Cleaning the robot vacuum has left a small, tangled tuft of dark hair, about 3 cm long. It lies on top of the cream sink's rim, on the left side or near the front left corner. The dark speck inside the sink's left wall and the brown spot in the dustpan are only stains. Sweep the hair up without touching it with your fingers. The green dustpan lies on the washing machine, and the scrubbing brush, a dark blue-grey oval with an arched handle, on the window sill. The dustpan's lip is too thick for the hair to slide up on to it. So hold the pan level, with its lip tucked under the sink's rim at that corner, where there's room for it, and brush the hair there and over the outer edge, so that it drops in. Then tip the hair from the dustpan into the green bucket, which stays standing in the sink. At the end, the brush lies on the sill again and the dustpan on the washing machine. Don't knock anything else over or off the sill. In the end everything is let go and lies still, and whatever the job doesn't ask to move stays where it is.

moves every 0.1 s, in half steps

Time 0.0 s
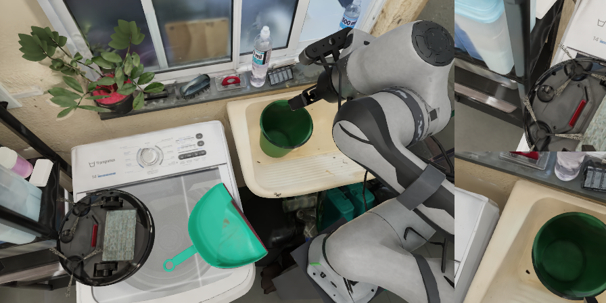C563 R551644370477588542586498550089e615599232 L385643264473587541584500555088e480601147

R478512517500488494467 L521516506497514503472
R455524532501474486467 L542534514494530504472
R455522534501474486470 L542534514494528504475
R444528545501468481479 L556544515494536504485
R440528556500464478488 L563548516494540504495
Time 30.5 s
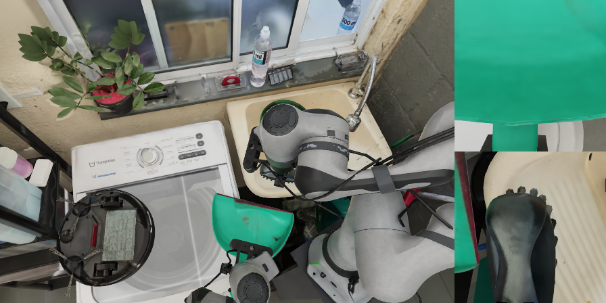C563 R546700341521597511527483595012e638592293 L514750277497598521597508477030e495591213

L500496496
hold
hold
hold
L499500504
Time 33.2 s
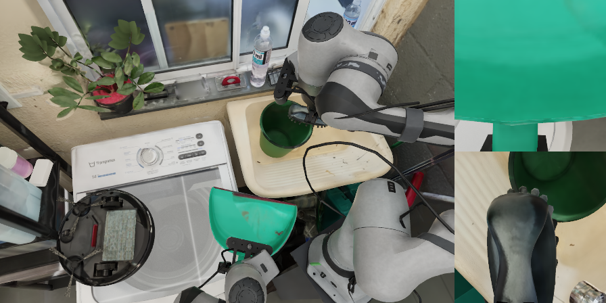C563 R567669374524596514534478591012e641594287 L514733277502597525598504479030e483582201

R582450526499504502490 L525468518499504491490
R588452521499506502490 L529470524499504491490
R565464515e510512457 L524478522498504495490
R566464513501502503490e507510455 L530478533500506496490
R571464510499504502490 L539480543500508496490
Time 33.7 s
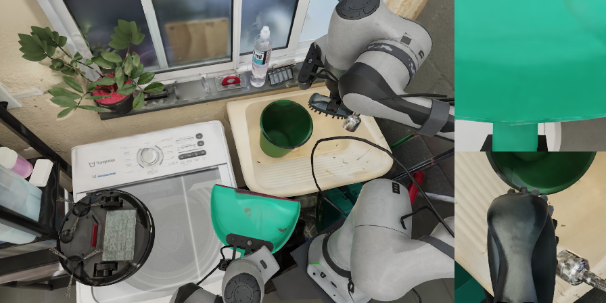C563 R581663378524596513540478589012e644597280 L516730279506597525598500479030e478580203

R584458511500506500490 L546478554500508496490
R567462509 L541482550501508498490
R569460510502502501490 L541482555501510498490
R573460511500502500490 L542484557500512500490
R584458511500504500490 L545484560500512500490
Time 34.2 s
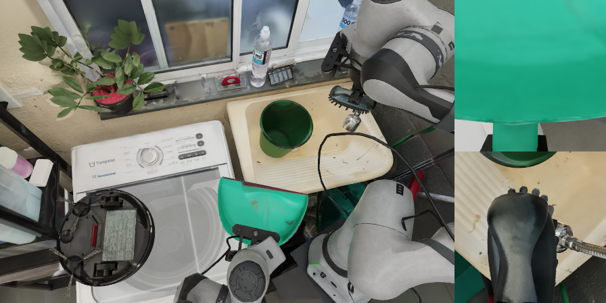C563 R595657379526596511546478586012e645599275 L521727284509596525597496477030e479580205

R567464509 L537488555499510502490
R569464510499504502490 L537490559499510502490
R573462511499504502490 L536492563501512503490
R583458513500506500490 L540492569501514503490
R567462511e489494474 L533496560501512503490
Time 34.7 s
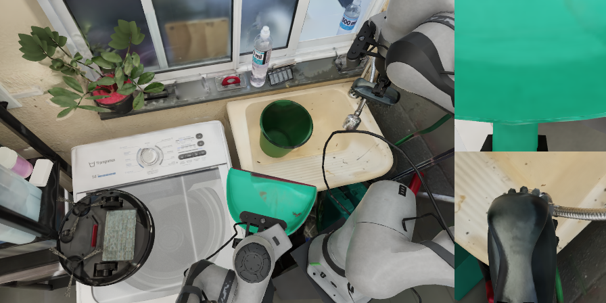C563 R609652381526596509552478583012e646601271 L526724292512596524596494473030e479581209

R569462510500502500490e486492475 L532496562499512502490
R573460511500504500490 L533498564499514502490
R585456514500506500490 L537498570497514501490
R568462512 L533500560497512501490
R570460512498502499490 L533502564497514501490
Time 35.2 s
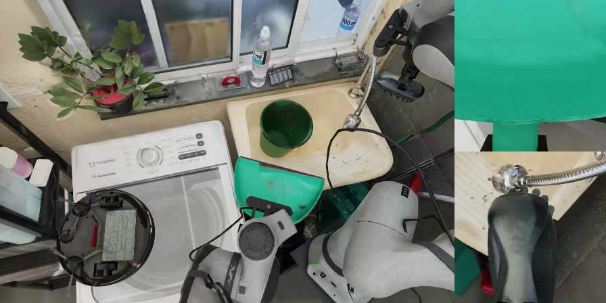C563 R622648383525596508558478579012e645601268 L531722300515596523594493468030e481582213

R575458512499504497490 L532502566496516500490
R584454515499506497490 L536502574496518500490
R568460513 L529504563496516500490
R544468508 L531506574494520500490
R519476505 L536508585493524497490
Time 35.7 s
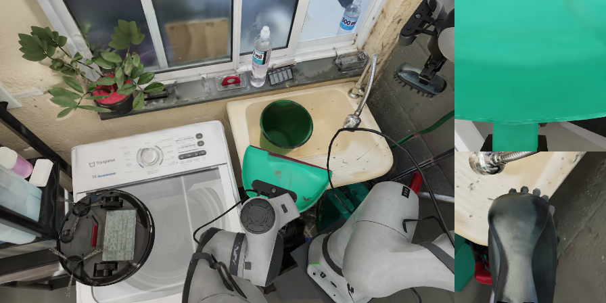C563 R634644384524597507562479576012e646602268 L534720310518596520591491460030e483585218

R507480505498494495490 L535508582493524497490
R503482503498494495490 L533508592493526497490
R503482503498494495490 L533510597491528496490
R503484503500496496490 L534512590491528496490
R500486500 L535514597489530496490
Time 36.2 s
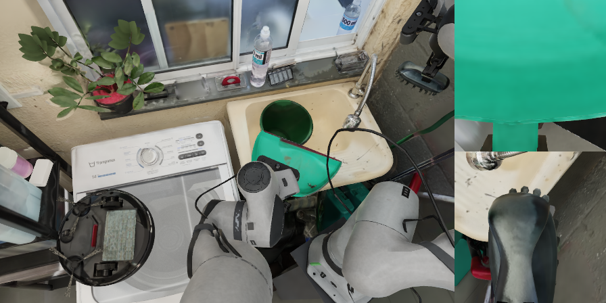C563 R635642385526596506560478577012e644600268 L538718325524596514585486449030e484589227

R498490499 L536516600489532496490
R497496497 L535520593489530496490
R496500499 L542516591485526494490
R494504498 L550512588480520490490
R494504500 L562500567473506485490
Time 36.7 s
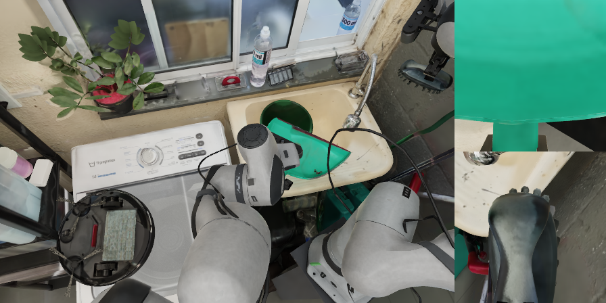C563 R635641385528596506560477577012e643599268 L543715339529596504577479440030e486596238

R493504502 L570490546469494481490
R493504502 L575484529463482479490
R495504502 L576480519461474478490
R497502503 L574478520459470478490
R497502501 L570478523459470478490
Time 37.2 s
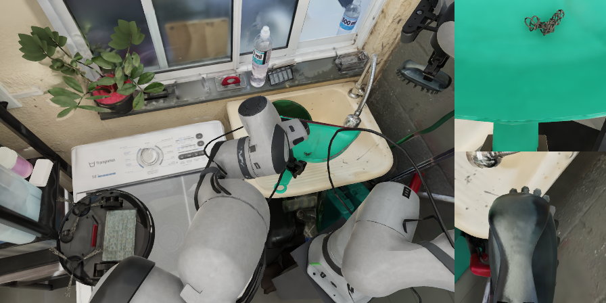C563 R635641385527596506560478577012e643599268 L555707344543590492580458456030e486603246

R499504502 L566478528457468477490
L562478533457468477490
L558478538459466478490
L555480541460466476490
L554482544461466474490
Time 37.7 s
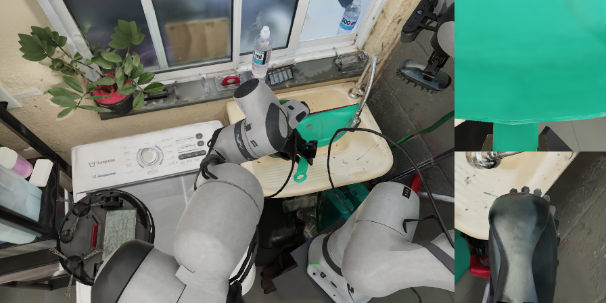C563 R635641385527596507560478577012e643599268 L565697350558580485579440486030e484608253

L550482547461468474490
L544484552463466473490
L539484554463466473490
L536484557466466472490
L531482557466466472490
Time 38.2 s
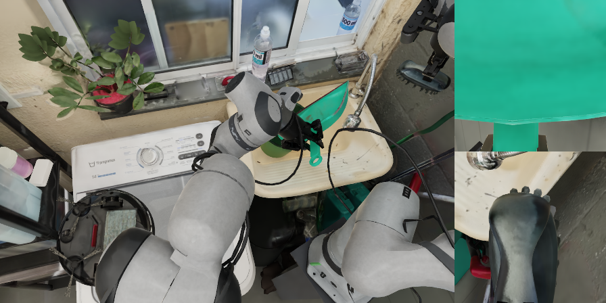C563 R634641385526596507560478577012e643599267 L572689359574566487567428516030e482614259

L526482561468466471490
L522482564468464471490
L518486565472464472490
L513492561475466475490
L509498553480472479490
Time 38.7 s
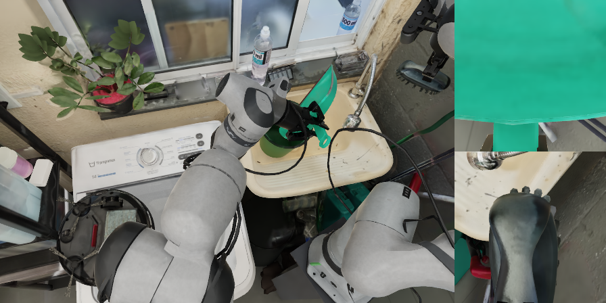C563 R634641385526596507560478577012e643599267 L576682369585552496549423541030e479617262

L504506538485482483490
L505508532488484487490
L503510531490486487490
L501512530490486487490
L500512528490488487490
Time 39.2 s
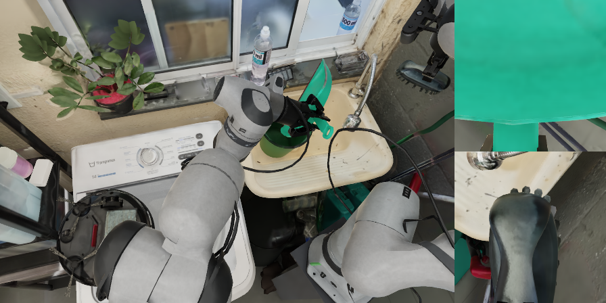C563 R634641385526596507560478577012e643599267 L576679373589546502539423550030e479618263

L500514528489488489490
L498514527489488489490
L499514525491490490490
L500516522493492491490
L500520517494496493490
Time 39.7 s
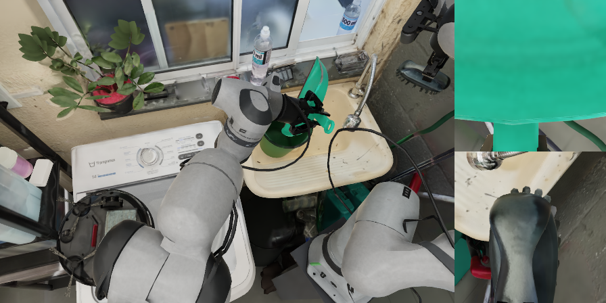C563 R634641385526596507560478577012e643599267 L577677376590543506533423555030e478618263

L499522513496498494490
L498524512
L498524512
L498524512
L498522512
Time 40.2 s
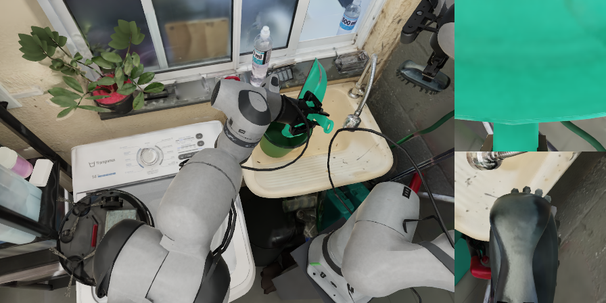C563 R634641385526596507560478577012e643599267 L576679376591542506531424556030e478619264

L501514509
L502506505
hold
L503494497
L501496496
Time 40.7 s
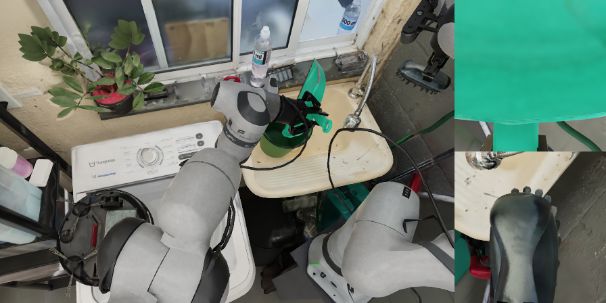C563 R635641385527596507560478577012e643599267 L577680378591541506530423557030e477622265

L500498496
L498500495
L498502495
L498502495
L498502495
L498502495
L498502495
L498502495
L498502495
L498502495
L498500495
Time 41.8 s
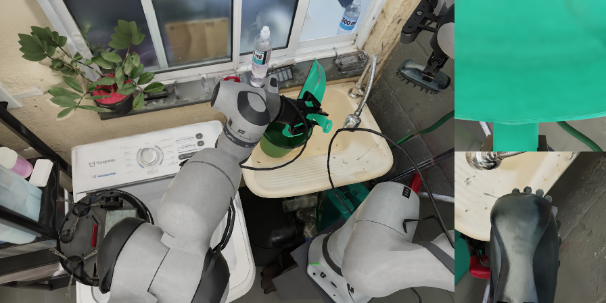C563 R635641385527596507560478577012e643599267 L577680378591541506531423556030e477622265

L497500497
L499498497
L499496497
L499496497
L492502476507512509490
L484508453515524517490
L477516437520534525490
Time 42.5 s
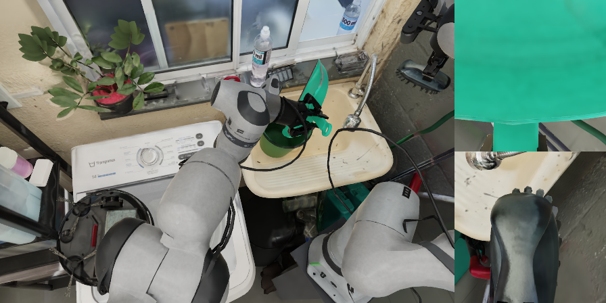C563 R635641385527596507560478577012e643599267 L576681374590543502536422551030e477620264

L472520429523538530490
L469522426524540531490
L469524424526542532490
L468524423526542532490
L467526425526542532490
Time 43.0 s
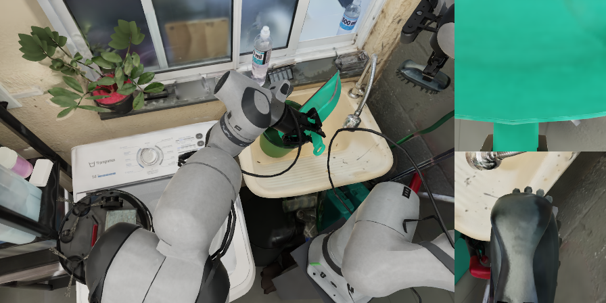C563 R635641385527596507560478577011e643599267 L572684361580558487559424526030e477614261

L456528425526540532490
L445532425528540532490
L431534430527534530490
L420536435526530527490
L414536441523526524490
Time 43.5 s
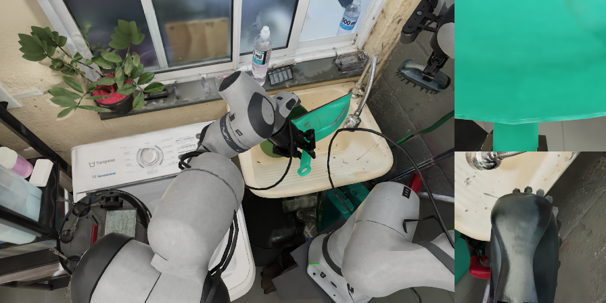C563 R635641385527596507560478577011e643599268 L563690348566573480574433499030e477605254

L433526461519516518490
R471508502498494499490 L434526466519514516490
R444518506498486499490 L433528468523516518490
R417528509498482499490 L425534462527518519490
R426526508498484499490 L438526472523514518490
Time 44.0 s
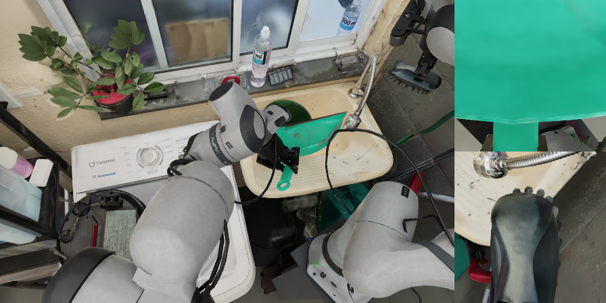C563 R628643386527596508555478580011e644599270 L550695339557579479578440483030e474597248

R422528506499484502490 L437524469523514518490
R419530505499482502490 L432524470525516518490
R410534506499480504490 L425526467527520519490
R424528503497484503490 L438518476524514516490
R420530501497484503490e485482516 L436518477524516516490
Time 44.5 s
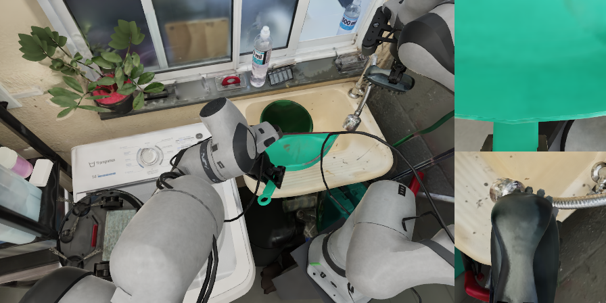C563 R615648388527596511545477586011e645599274 L538701331548586482580448469030e471590242

R416530502497484503490 L432518476525516518490
R407534502495482502490 L425522473527518519490
R425528501495486502490 L442514484524514516490
R421530504493486502490 L440514483524516516490
R419532505495486502490 L436516484526516516490
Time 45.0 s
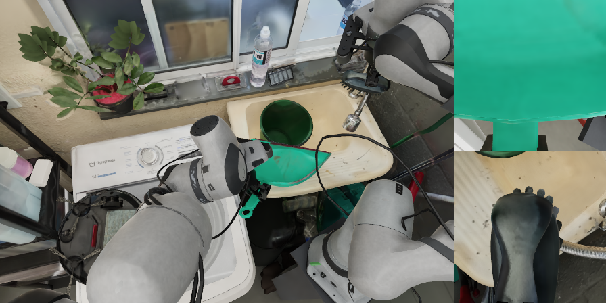C563 R601652390526596514535477591011e644597278 L526707323539591485579458455030e467585235

R410536506495484502490 L428520481530518518490
R426532503493488502490 L444512489525514514490
R426536503493488502490 L442512488525514514490
R422538506493486502490 L440512489527516515490
R412540506492484503490 L432516488528518515490
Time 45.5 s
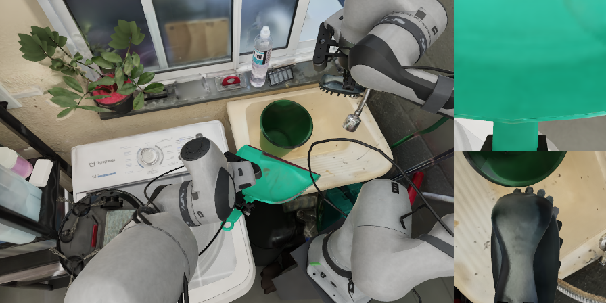C563 R586657391525595516524478594011e641594285 L513714315531595491576470443030e463581230

R428536504493488502490e461466530 L448510497525514514490
R425536505493488502490e455464532 L446510496523514513490
R424536507493486502490 L445510498525516512490
R415540508491484501490 L438516495527518513490
R431534506491488501490 L452508503524514511490
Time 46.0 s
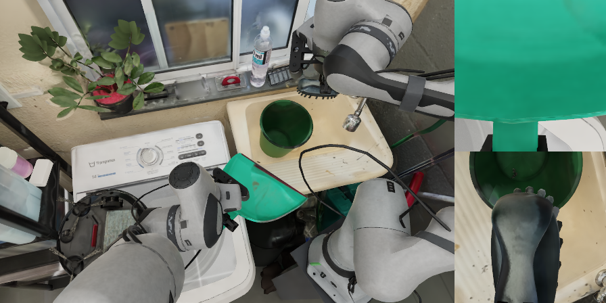C563 R571662393523596518514478597011e636590291 L501721307523597496571481433030e460579226

R431536507491486501490 L450510502524514511490
R427536510491486501490 L447510505525514512490
R418536513491482501490 L439516502527516513490
R434530511492486499490 L451508509524512509490
R431528512492484499490 L452508507522512509490
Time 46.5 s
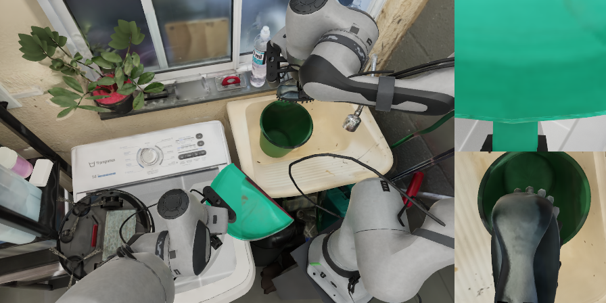C563 R557668393521596519504479598011e630587299 L489728299516599503566491425030e458578224

R427528517492484499490 L451508509524514509490
R419530520492482499490e414460533 L443512508526516510490
R437524518492486499490e422464523 L460506515523510507490
R436524520493484497490 L464506514519508505490
R431526523494484498490 L469508514520508504490
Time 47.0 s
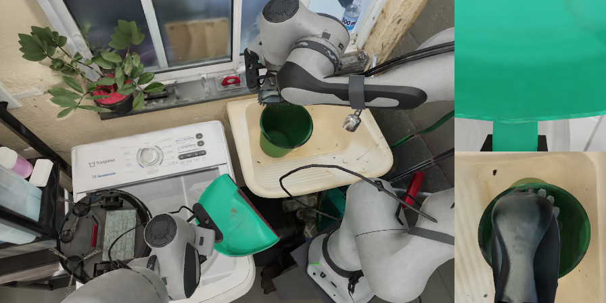C563 R543673394519596520494481598011e620582305 L478734292510599509559501419030e458577224

R420530523494482498490 L465514512520508504490
R438524521494486498490 L476510518518506503490
R436524522495484496490 L476516518518506505490
R432524525494484498490 L479520522515506506490
R421528527494482498490 L476528517515506506490
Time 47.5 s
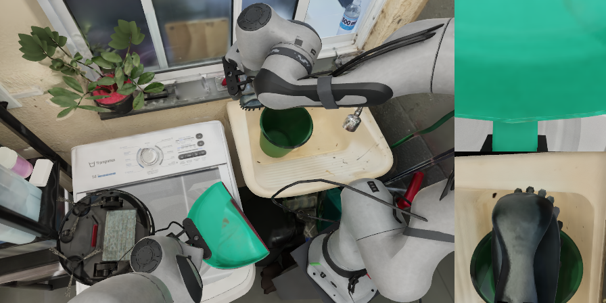C563 R529678395517596520483483597011e608579309 L469738286508599515554508416030e458578226

R439520526495486496490 L489524524511504504490
R437520529498486495490 L501532535508502501490
R432520532498484495490 L515536544507500498490
R450512530499488497490 L526534555508498495490e546542565
R445512532501486496490 L530542557508498495490e569544555
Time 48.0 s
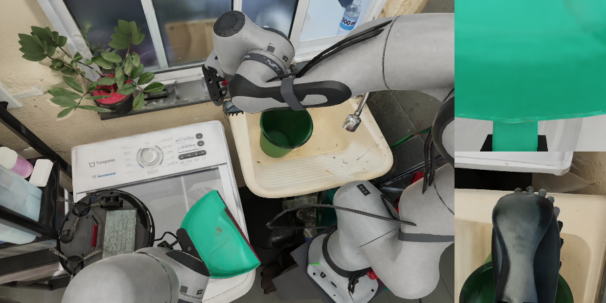C563 R516684396515597519473486595011e592577310 L463743281506599515552510415030e457581234

R462502532501490496490e380484451 L533534558510498495490e570538540
R458500535501490498490e318490404 L536530561510500497490
R467496541505492498490 L534520561510500497490
R455502555509488493490 L529520558508498497490
R448514561513486490490 L523520556506498496490
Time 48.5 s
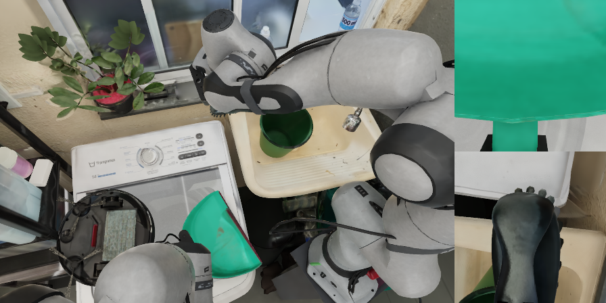C563 R505685396510598516467488594011e570575301 L465747282507598517551512415030e465585236

R439526573511484489490 L522516554505496498490
R436534582509484488490 L522512554505496498490e534518513
R438534588505484491490 L523510552505496498490e533516509
R441530597503486493490 L524508548505498498490
R443528602501488496490 L525506546
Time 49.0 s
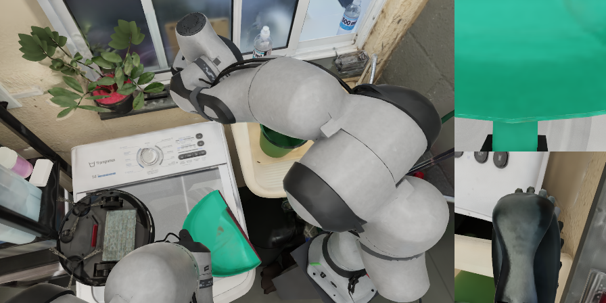C563 R493690406512597521457486589011e545584297 L465748283507598518551512415030e467586237

R442528604500488496490 L523506545
R460522581499492497490 L520504542
R461524579497492497490e441562559 L513504533
R458526580494492498490 L507504520
R453528589494490500490 L502502507
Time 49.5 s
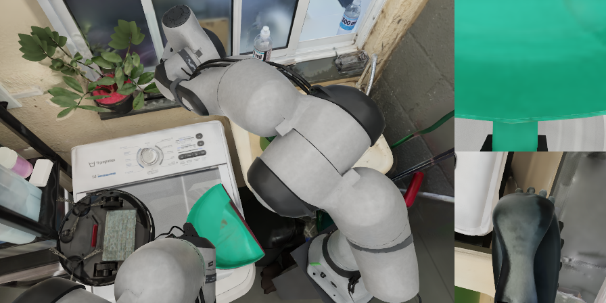C563 R484693419513596524452485587011e534593305 L468748289508598520552513416030e469587238

R464524576494492500490 Le511500494
R467536575494494498490 L498500495e512498492
R466542566494494498490 L497500492
R465546562494494500490 L498500489
R474542550494494500490 L497500490
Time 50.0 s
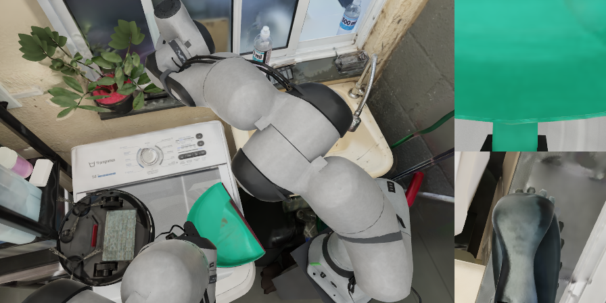C563 R477696430513596524450485585011e528602313 L468749290507598520553513416030e471588237

R485546539494496500490 L497500490
R493546529494496500490 L497498492
R496546522493498502490 L498498495
R498544516493498502490 L500498496
R499542514492498503490
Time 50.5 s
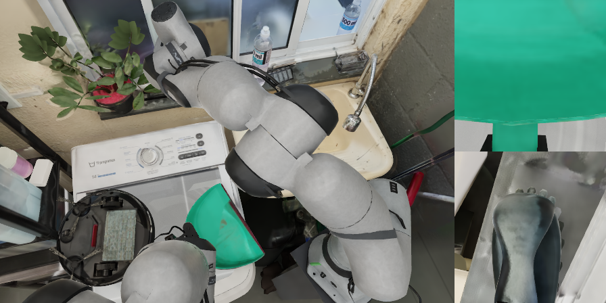C563 R475701433514596524449486585011e526607316 L467749289507598519552513416030e471588237

R501538515494498504490 L503496499
R501538513494498504490 L503496499
R503538514494498504490 L502496501
R501536513494498504490 L502496501
R502532516496498505490 L504496501
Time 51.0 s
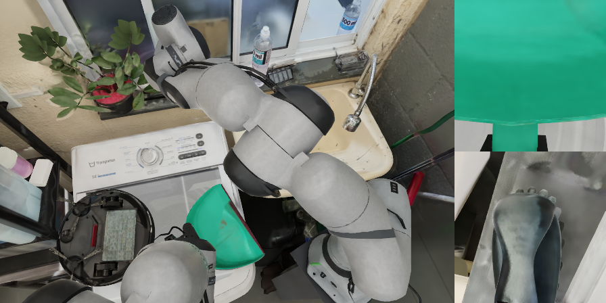C563 R475704433514596523449487585011e525609317 L467749289507598519552513416030e471588237

R502528516 L504496501
R502524516 L503496503
R501522515496498505490 L503496503
R500522517496498505490 L503496503
R502522516496498505490 L503496503
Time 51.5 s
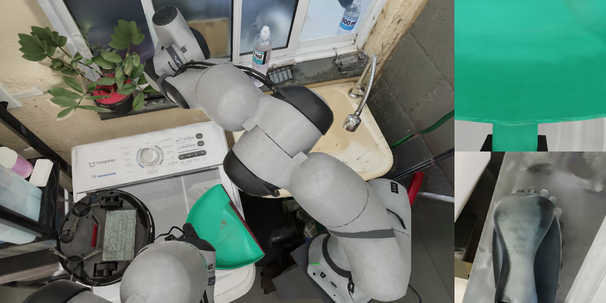C563 R475705433513597522449488585011e525610318 L467749289507598519552513416030e471587237

R502520516
R502514511
R498506506
R496502500
R497502497
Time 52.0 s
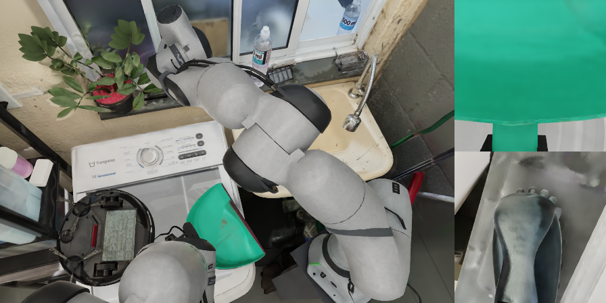C563 R475707435512597521448488585011e525611320 L468748289508598520552513416030e471587237

R500502496
R501502496
R501502496
R501502496
R501502496
R501502496
R501502496
R501502496
R501502496
R501502496
R503502497
R503502497
R503502497
R503502497
R503502497501500498540 L497500501500498500530
R503502497501500498540 L497500501500498500530
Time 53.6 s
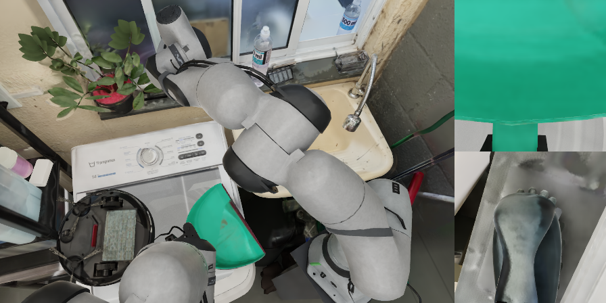C563 R475707435512597521448488585017e525611320 L468748289508598520553513416033e471587237

R503502497501500498540 L497500501500500500530
R501496503502500501534 L497500501500500500522
R500488506502500501525 L497500501500500500513
R499486508502500501517
R500488506502500501508
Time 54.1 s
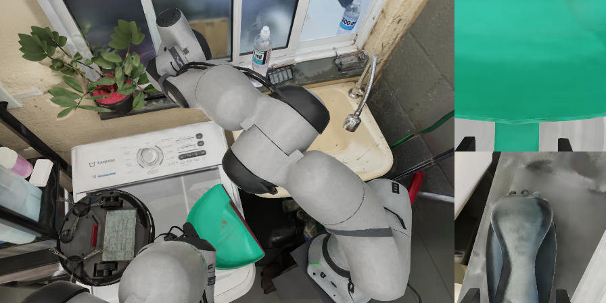C563 R475708434512597521448488585055e524612319 L468748289508598520553513416059e471587237

R500488504
R499490504
R498492499
R498494499
hold
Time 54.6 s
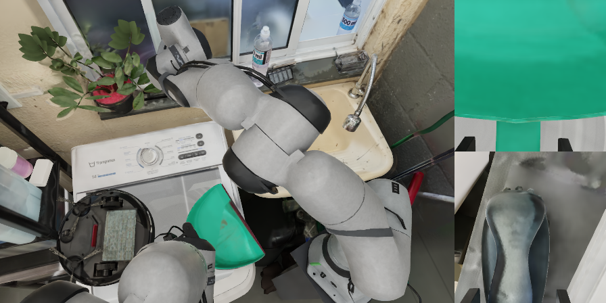C563 R475707435512597522448487585055e524611319 L467748289508598520553513416059e470587237

hold
hold
R504468491 L500474500
R505436482 L500448500
R516414465 L498422499
R527406446 L498406495
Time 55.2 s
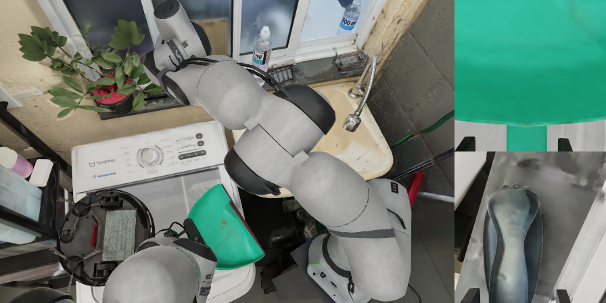C563 R475699434511597523448486584055e526608317 L468743291507598519551513415059e466584234

R547428424 L493406491
R561456408 L491412484e412440384
R570478396494504498500 L491418479e400448386
R574488398e581406439 L488420482e397456385
R574488402e592406446 L482418486e406462382
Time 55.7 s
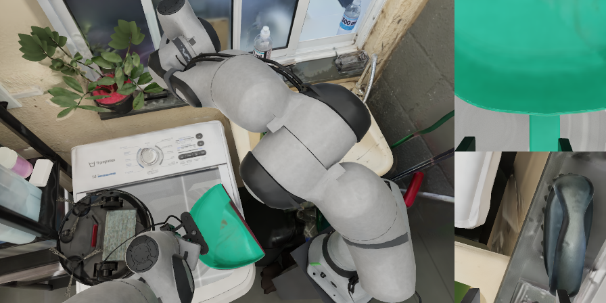C563 R484690421514597522447488584055e534595307 L468731293507598521550514415059e454576220

R572486408 L478418489496494499500e418470380
R579480419497502507500 L472412494496494499500e428476376
R584476427495502509500 L467408498498494499500e443482375
R583474440495502509500 L470414501498494499500
R586470454494502510500 L484442498
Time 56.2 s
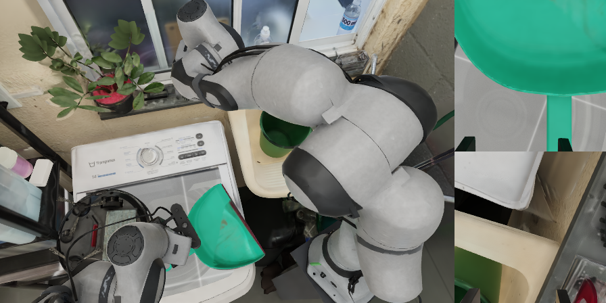C563 R498686410515597520448491585055e549583301 L463717294507598520552514415059e444572204

R588468466494502510500 L494470493
R589466475494502510500 L499490491
R590464477494502510500 L500502494
R590462477492502510500 L500504496
R589462476489502511500
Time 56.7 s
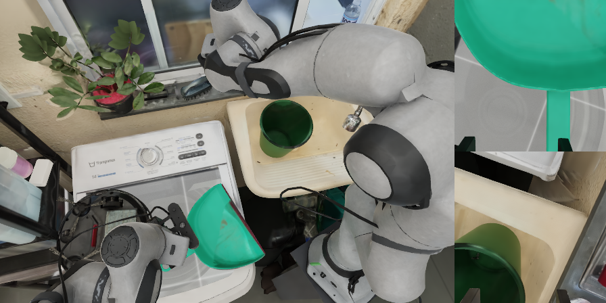C563 R515681408513598517448492585055e568576302 L463715293508598520552513416059e442572198

R563470477492502510500
R564468480492502510500
R571466483493504508500 L500500504
R585462486492504505500e610500498 L500498504
R568468490493504506500e586502495 L500498506
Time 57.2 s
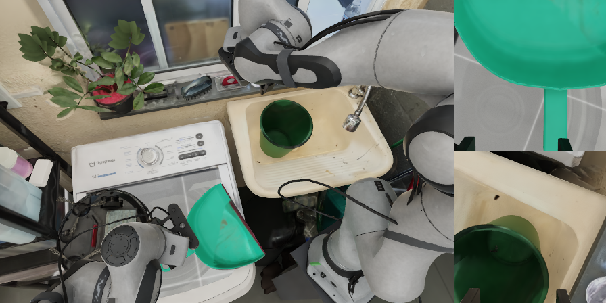C563 R528676406510599511448495585055e586574303 L463715292507598519553513416059e442572198

R570464491495504507500 L500498506
R576462491494502504500 L500498504
R583462491495500502500
R569466493
R563470492497500503500
